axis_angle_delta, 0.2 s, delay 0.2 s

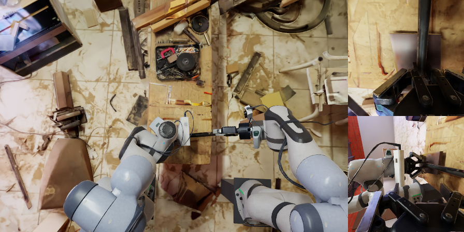R 292 -65 200, -6 95 -30, 0 -30 -95, 88. L 273 150 54, -1 1 -100, -99 -11 1, 23. Camera 190 114 1316, 15 1 -99, 4 -100 0

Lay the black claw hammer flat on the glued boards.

left position: 0.2 -0.5 -0.3; rotation: -0.31 -0.69 0.65 1.3; gripper: 0.0
